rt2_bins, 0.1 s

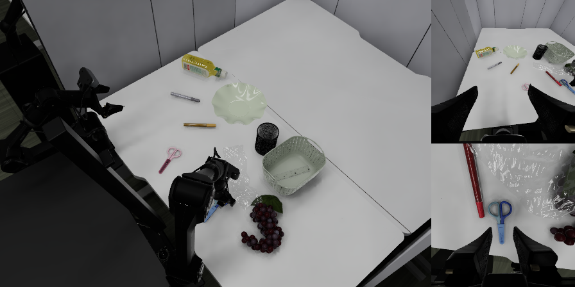R 227 -135 54, 1 -1 -100, 31 -95 1, 41. L 96 309 257, 85 -2 -53, 0 -100 3, 100. Camera -105 -611 1259, 32 46 -83, 82 -57 0

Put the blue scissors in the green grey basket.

0 128 128 128 128 128 128 152 128 128 128 128 128 128 0
